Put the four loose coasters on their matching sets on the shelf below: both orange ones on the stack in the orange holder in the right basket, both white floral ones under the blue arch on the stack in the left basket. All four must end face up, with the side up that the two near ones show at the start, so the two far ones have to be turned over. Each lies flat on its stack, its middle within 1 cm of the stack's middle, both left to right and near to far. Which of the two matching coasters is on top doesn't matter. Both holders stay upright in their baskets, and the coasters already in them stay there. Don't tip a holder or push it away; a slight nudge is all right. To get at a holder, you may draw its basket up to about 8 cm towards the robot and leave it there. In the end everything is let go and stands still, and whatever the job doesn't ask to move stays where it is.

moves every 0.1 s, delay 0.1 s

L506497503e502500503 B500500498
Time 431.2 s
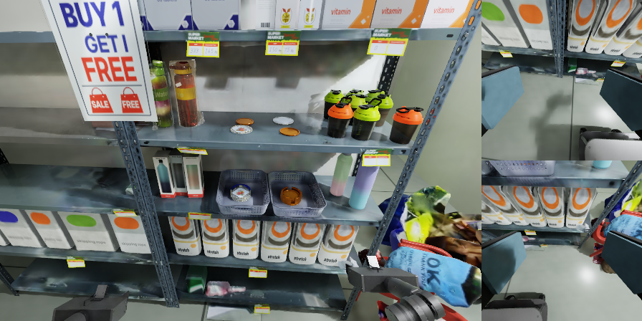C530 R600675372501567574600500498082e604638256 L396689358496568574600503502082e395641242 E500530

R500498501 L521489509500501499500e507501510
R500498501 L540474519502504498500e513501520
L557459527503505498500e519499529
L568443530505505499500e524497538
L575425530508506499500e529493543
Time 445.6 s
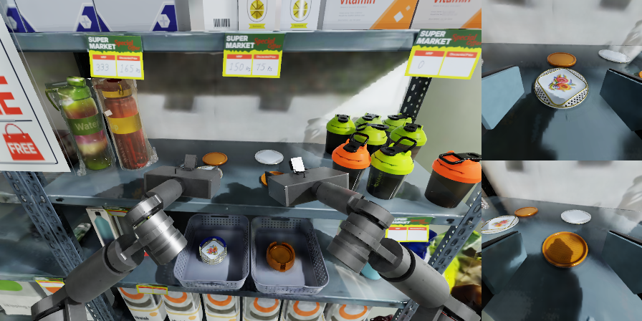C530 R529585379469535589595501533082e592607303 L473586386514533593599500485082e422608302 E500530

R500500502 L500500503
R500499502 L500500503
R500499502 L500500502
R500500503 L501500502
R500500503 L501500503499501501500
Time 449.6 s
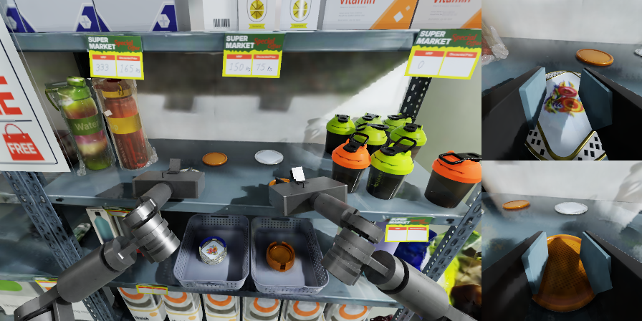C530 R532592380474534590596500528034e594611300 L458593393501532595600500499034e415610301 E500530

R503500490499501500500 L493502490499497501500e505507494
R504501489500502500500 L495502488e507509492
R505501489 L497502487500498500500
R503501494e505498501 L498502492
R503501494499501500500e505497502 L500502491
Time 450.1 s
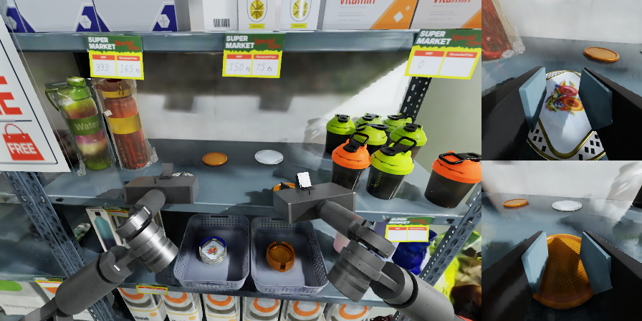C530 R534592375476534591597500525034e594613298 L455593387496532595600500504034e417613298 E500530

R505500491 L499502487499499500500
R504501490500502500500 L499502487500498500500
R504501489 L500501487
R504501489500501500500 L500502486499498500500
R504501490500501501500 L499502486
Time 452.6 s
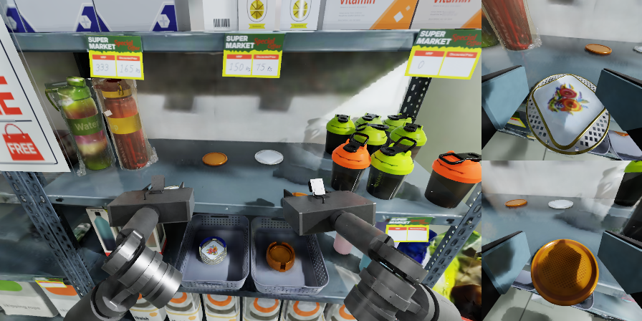C530 R539588363482535592598501519076e592612298 L454590369489533594599501512074e427617292 E500530

R500498500 L500498500
hold
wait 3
B504499500
B508499501
B511498500
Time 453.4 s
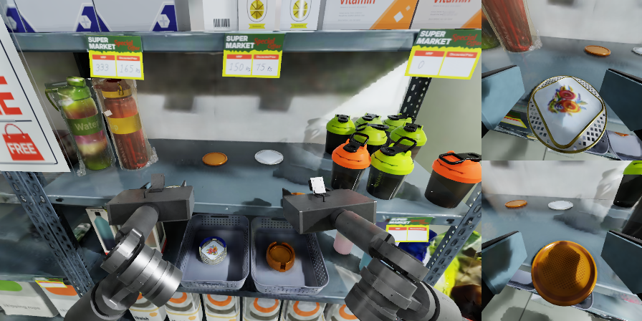C530 R539588363482535592598500519082e592611300 L454589369489533594599501512081e428617293 E500530

B513498500
B510498500
B506499500
hold
hold
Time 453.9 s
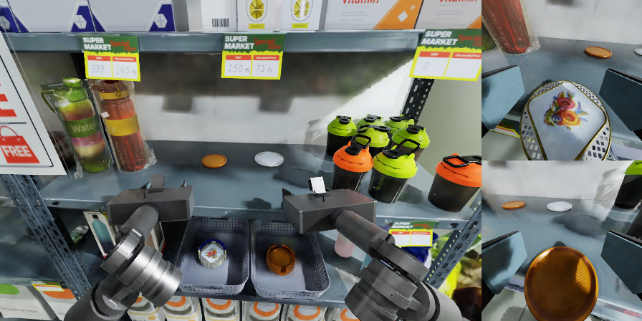C530 R536585363484535592598500517082e588608298 L451586370491533594600501510081e424614295 E500530

hold
R499500506 L503500505500501500500
R498500512 L505499509500502500500
R498499513501499500500 L505499509500502500500
R497499513 L505499509501502500500
R498500513 L505499509501502500500
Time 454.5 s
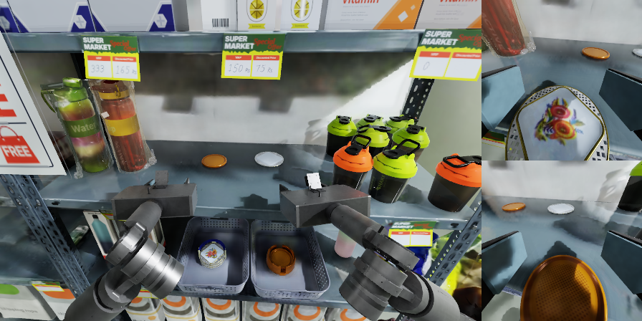C530 R535585367482535592598500519082e588607299 L453586373493533594600501507081e423613296 E500530

R498500513500499500500 L505499509500502500500
R498500513 L505499510500502500500e493493508
R498499514 L505499510500502500500e492493509
R499499508 L503498506
R499500508501499500500 L503499506500501500500
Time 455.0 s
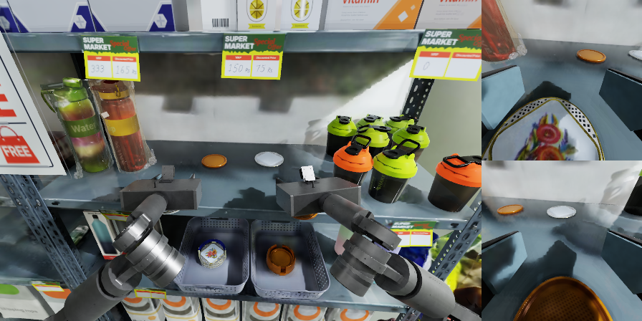C530 R533585374482535592598500520082e590606300 L456585378497533594600501503081e421611298 E500530

R498500512 L505499508500502500500
R498500513 L505499509501502500500
R497499513500499500500 L505499509501502500500
R498499514 L505499509500502500500e494494507
R498499514501499500500 L505499510500502500500e493493508
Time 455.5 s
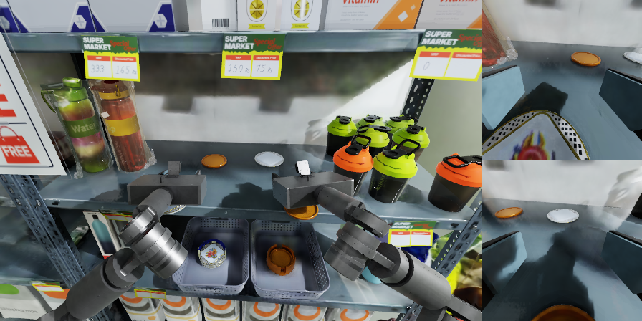C530 R532585381479534592598501522082e590604302 L459585383500532595600500499081e420609300 E500530

R498500513 L505498510501502500500
R498500513 L505498509500502500500
R499499508 L503499506
R499499508500499500500 L503499506501502500500
R497500512e496500500 L505499508
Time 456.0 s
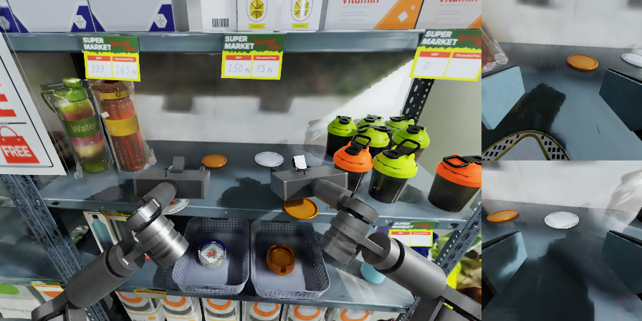C530 R531585387479533592597501522082e591602303 L462584387504532595600500496081e418606303 E500530

R498500514501499500500e495500500 L505499509500502500500
R497500513 L505499510e494492507
R498500513 L505499510500502500500e494492507
R498499514500499500500 L505498510501503501500
R497499513 L505499509
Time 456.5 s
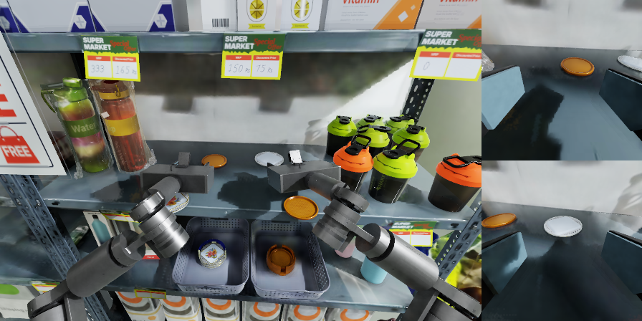C530 R529584394477533592597501524082e590601304 L465584392508531595600500491081e416604305 E500530

R498499513501499500500 L505499509500502500500
R499499508 L503499506
R499500508 L502499506
R497499512 L505499508500502500500
R498499513500499500500 L505499509e495492506
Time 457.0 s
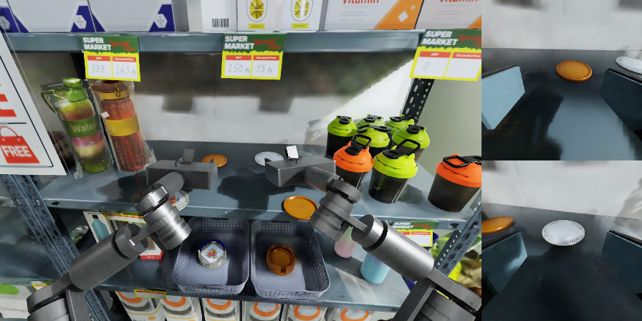C530 R528584400476532592597500526082e589598305 L468583397511531594599501488081e416602306 E500530

R497499513 L505499510500502500500
R498499513501499500500e493498501 L505498509501502500500
R498500511e493499500 L504499508501502500500
R498501510 L504499507
R498500509 L503499507500501500500
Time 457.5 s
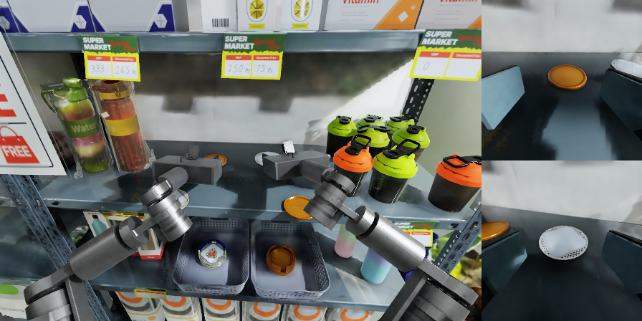C530 R527584407474531591596501527082e587596307 L471583401515530594599501484081e415599308 E500530

R498499508500499500500 L503499506
R499499507 L503499505500501500500
R500499505 L502500503
R499500504 L501500503500501501500
R499500505 L502499504e496495504
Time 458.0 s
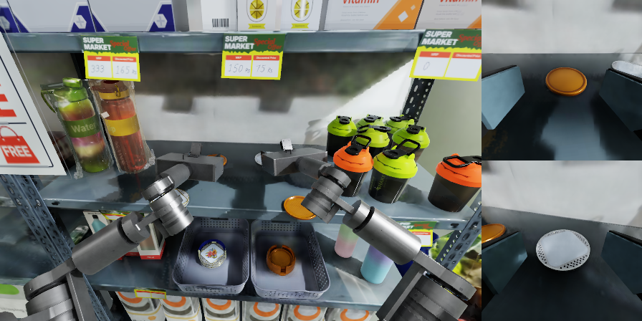C530 R526584411473531591596501528082e586594308 L472583404517530594598501482081e415597309 E500530

R499500505500499500500 L502499504
R499499505 L502499503501501500500
R499499504 L502500503
R499500504 L501500503
R499500503 L501500502
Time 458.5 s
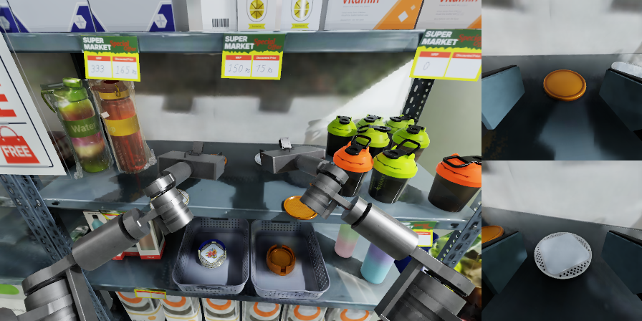C530 R526584413472531591596501529082e585592308 L473582406518530594598501481081e414595310 E500530

R500500503 L501499502500501500500
R500500503 L502499502
R499500503 L501500502
R499499502501499500500 L501500502
R499499502 L501500502
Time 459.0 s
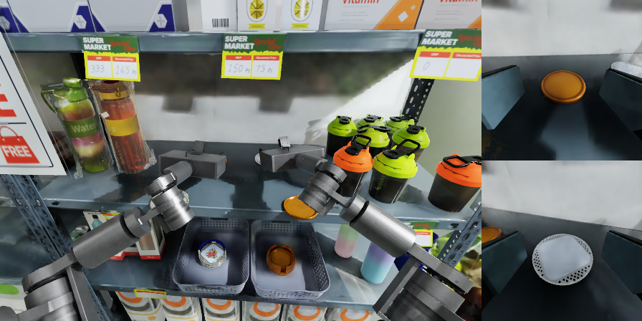C530 R525584415472531591596501529082e585591309 L474583407519530594598502480081e415595310 E500530

R500500503 L501499502500501500500
R500500503
R500500503 L501500502
R499500502 L501500502
R499500502 L501499502
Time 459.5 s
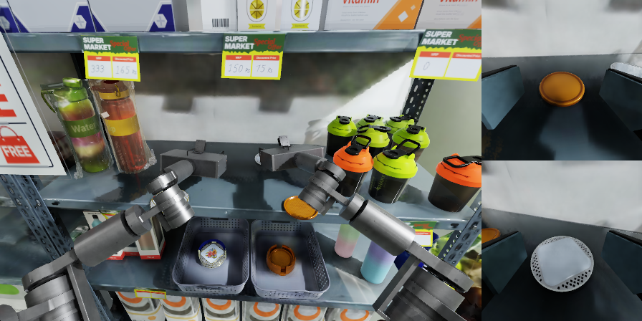C530 R525584416472531591596501530082e585591309 L474582408520530593598502479081e415594311 E500530

R500500503 L501500502
Le496498502
Le495498502
hold
hold
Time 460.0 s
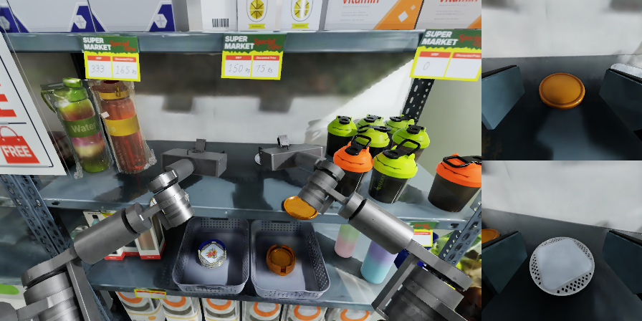C530 R525584417472531591596501530082e584590309 L475582409520530593598501479081e414593311 E500530

hold
R498503504500500500460 L501502505500501500470
R497506509500500500460 L502504510500501500470
R498509511500500500467 L502505512500500500484
R497508511500500500485 L502505512
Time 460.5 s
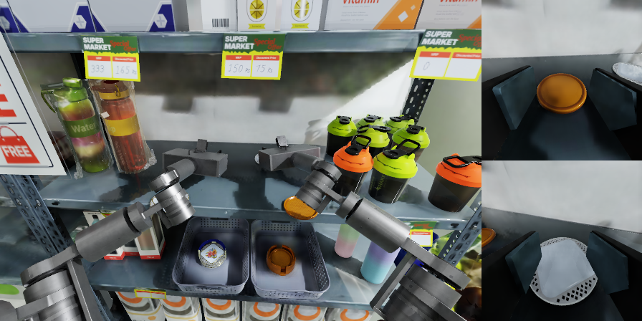C530 R524586420471531591595501530045e583589309 L475584411521530593598502478054e414592312 E500530

R497508510500500500492 L502505511
R498505508 L502504508
R499508505 L502504509500500500482
R499512503 L502505511500501500482
R500513502 L502505511500500500492
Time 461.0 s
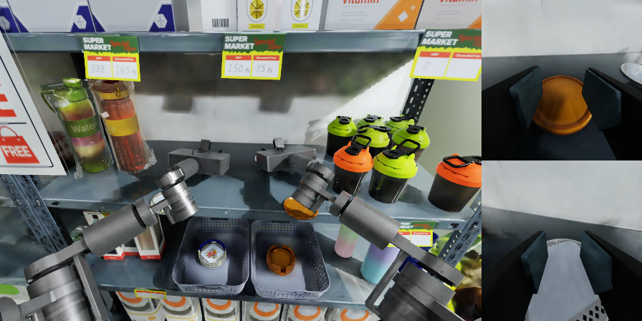C530 R523589424471530591595500530035e580588309 L477587417521530593597502477039e416590312 E500530

R500508501 L501508508500500500495
R500503499 L501511505
R499502494 L500511503
R498502490 L500510501
R498502489499499500500e508504499 L500505500
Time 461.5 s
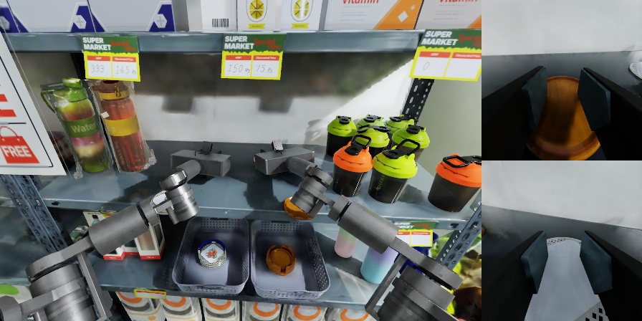C530 R522590423470529591595500531034e580590309 L477589421522529593597501477032e417590312 E500530

R498503488e508504499 L500502499
R499502488 L500501494
R498503487 L500502488
R497502486 L500502486499500500500
R497502487 L500502487498501500500e494503500
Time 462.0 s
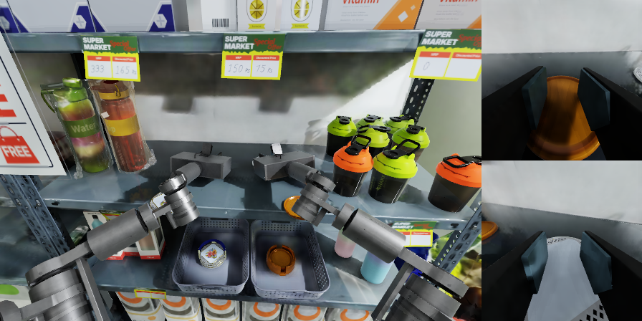C530 R520590416470529591595500532034e583593307 L478590417522529593597500477032e417592311 E500530

R498503487499499500500 L501501487e494504499
R498503487 L500501488
R497502487 L500502487499500501500
R497502487 L500501487
R499502492 L501501492
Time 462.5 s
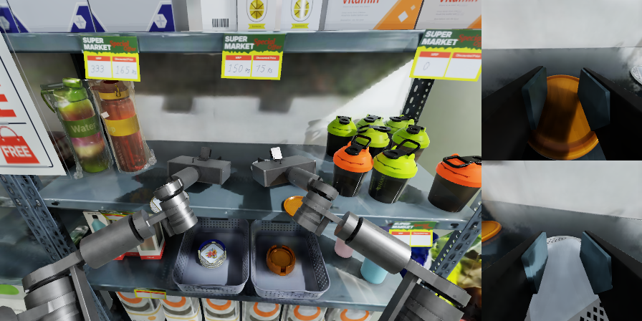C530 R518590409469529590595500533034e584597306 L478590410522530593597501477032e414595310 E500530

R499503492 L501502492499501500500
R498502488499500499500 L500502488
R497502486 L500501487499501501500
R497502487 L500502487
R497502487499499500500 L500501487e504510493
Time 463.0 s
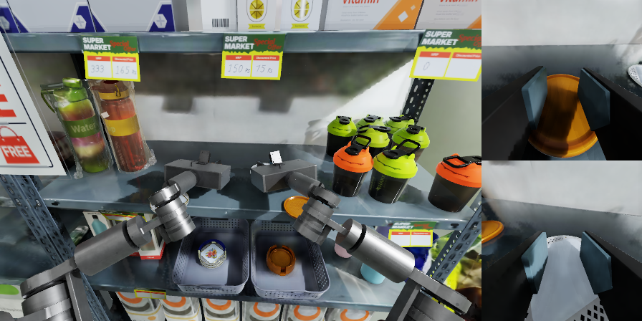C530 R517590403469530590595500532034e584599304 L478590404523532592597501476032e413597309 E500530

R497502486 L501502487498500500500e506510493
R497502487 L502503487
R497503487 L501501487
R498502492 L500501492
R498502491 L500502491499501501500
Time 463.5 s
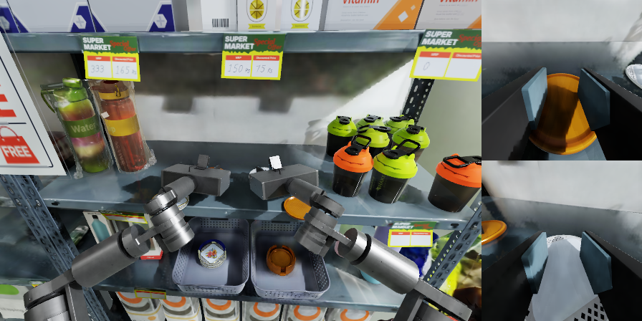C530 R516590396468530590594500533034e584602302 L478590398523533592597500476032e415601307 E500530

R498502488 L500502488
R497503487499499500500e504501499 L501501487
R497503486e505501500 L501502487498501500500
R498502487 L501502487e506508493
R497502487 L500502487e507509492
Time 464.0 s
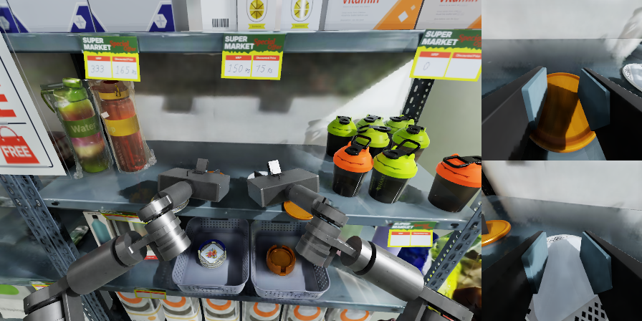C530 R515590389468531589594500534034e585603301 L478590391524535591597500475032e415603306 E500530

R497502487 L501503486
R497503487499499500500 L501502487498501501500
R498503491 L501501492
R498502491 L501501492
R497502488 L500502488
